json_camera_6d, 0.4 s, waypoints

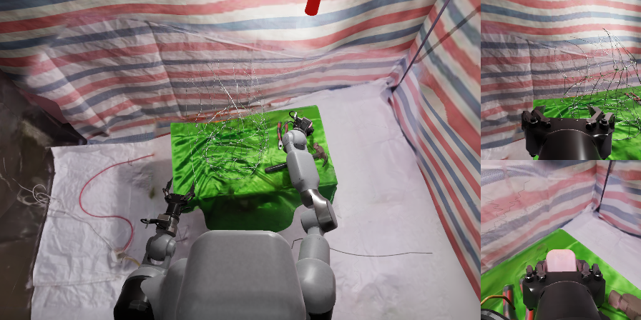R 343 -191 1381, 37 -37 85, 86 49 -16, 63. L -243 84 1118, 14 -78 61, 99 14 -5, 88. Camera 1264, 0 -38 -92
{"right": {"position": [0.343, -0.191, 1.381], "rotation": [0.360, -0.790, -0.496, 0.857, 0.490, -0.158], "gripper": 0.063}, "left": {"position": [-0.243, 0.084, 1.118], "rotation": [0.050, -0.613, -0.789, 0.989, 0.138, -0.045], "gripper": 0.088}}

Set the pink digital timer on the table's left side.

{"right": {"position": [0.330, -0.172, 1.344], "rotation": [0.351, -0.894, -0.277, 0.932, 0.303, 0.201], "gripper": 0.022}, "left": {"position": [-0.096, 0.060, 1.137], "rotation": [-0.020, -0.560, -0.828, 0.896, 0.357, -0.263], "gripper": 0.088}}
